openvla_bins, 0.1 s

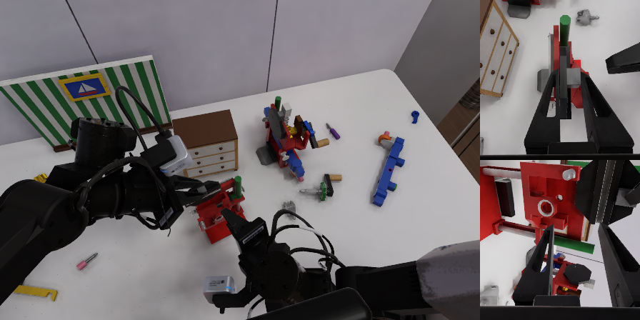R -19 105 544, -58 -46 67, -19 -73 -66, 38. L -71 51 527, 68 4 73, 47 75 -47, 17. Camera 663, 0 -52 -85

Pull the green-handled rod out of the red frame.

130 126 129 121 120 139 102 128 128 128 128 128 128 0
